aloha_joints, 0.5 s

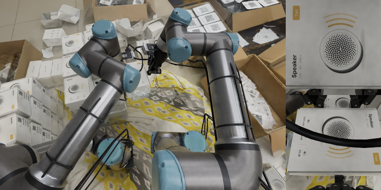R joints 82 -110 106 -79 -69 72, 341 -17 339, -6 36 -93, 99 16 -1, 0. L joints 54 -118 111 -84 -91 -135, 316 130 329, 0 -2 -100, -99 -16 1, 56. Camera -111 41 973, 46 -2 -89, -9 -100 -2
[0.943, -2.053, 1.940, -1.472, -1.586, -2.359, 0.64, 1.435, -1.925, 1.852, -1.376, -1.213, 1.255, 0.00]

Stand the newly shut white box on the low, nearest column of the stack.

[1.259, -2.072, 1.956, -1.470, -1.599, -2.040, 0.64, 1.729, -1.837, 1.835, -1.561, -1.184, 1.568, 0.00]
